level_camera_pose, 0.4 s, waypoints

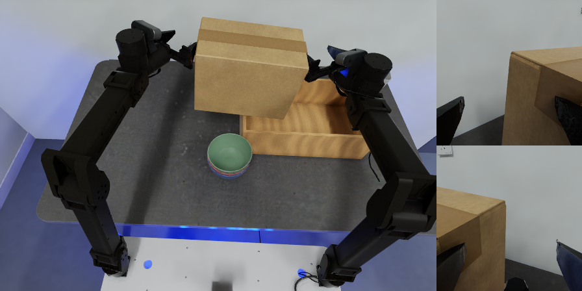R 295 476 615, -42 5 91, 91 4 42, 87. L -89 458 641, 61 7 79, 79 -4 -61, 86. Camera 824, 2 85 53, 100 -2 0
R574619404458505591591504542087 L478615410561507579579496439086

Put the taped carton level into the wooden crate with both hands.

R599619404451505587587505548088 L505615410559506581581496441088
